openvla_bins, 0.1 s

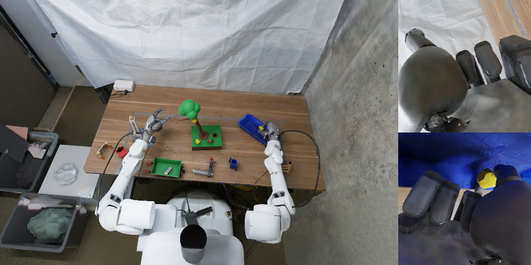R 419 -27 1503, -35 1 94, -72 63 -28, 26, tips -28 -149 234, -27 -183 235, -7 -141 131, 15 -145 126, 32 -145 125. L -192 -103 1340, 92 -34 18, -34 -51 79, 95, tips -60 109 237, -62 219 236, -17 134 146, 1 139 144, 16 149 121. Camera 1299, 2 -51 -86

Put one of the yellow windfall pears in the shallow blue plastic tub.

128 129 130 128 128 128 48 128 128 128 128 128 128 128 128 128 128 128 128 128 128 128 128 128 128 128 128 128 255 128 128 128 128 128 128 128 128 128 128 128 128 128 128 128
